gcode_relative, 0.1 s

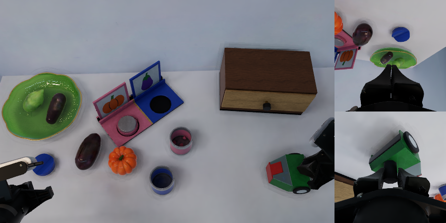R 268 -346 87, 31 35 -88, -70 71 4, 24. L 193 322 195, 64 11 -76, -25 96 -7, 0. Camera 3 2 855, 49 1 -87, -1 -100 -2

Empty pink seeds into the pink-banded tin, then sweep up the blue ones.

T1 G91 G1 X1.2 Y3.6 Z1.5 A0.0 B-0.1 C1.4 S8.9
